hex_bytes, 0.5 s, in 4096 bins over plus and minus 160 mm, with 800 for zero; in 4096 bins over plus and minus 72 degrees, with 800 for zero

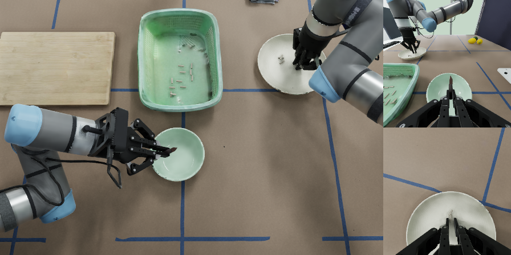R 316 774 484, 2 100 0, 27 0 -96, 16. L -59 717 204, 82 58 -1, -1 0 -100, 11. Camera 796, 1 94 35, 100 -1 0

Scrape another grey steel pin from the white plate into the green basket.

7FE8018047FE8017FBFFE800800800800800800FF4
